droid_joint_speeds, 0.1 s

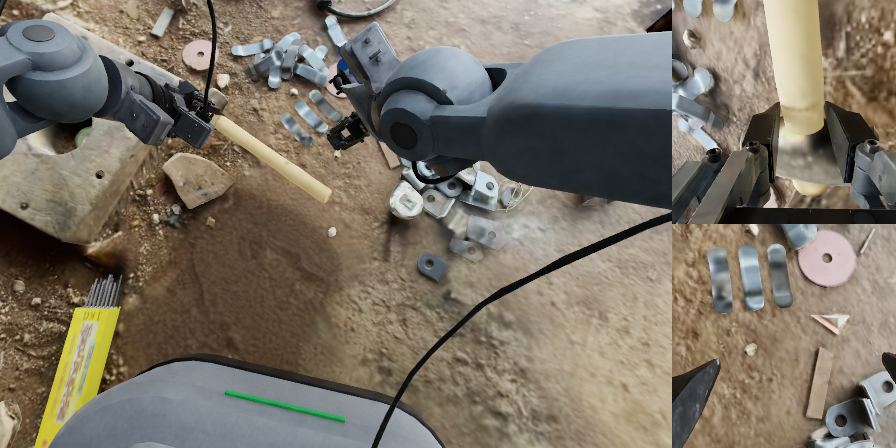R joints 10 64 -89 89 92 -24 28, 488 -11 149, 39 24 -89, 74 -65 15, 101. L joints 41 -41 24 -83 38 -1 41, 457 254 77, 33 -21 -92, -81 44 -39, 30. Camera 198 -32 708, 18 4 -98, 21 -98 0

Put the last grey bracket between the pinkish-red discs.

[0.03, 0.01, -0.05, 0.00, 0.03, 0.03, 0.00, 0.00, -0.28, -0.38, 0.18, 0.41, 0.12, 0.14, 0.54, 1.00]
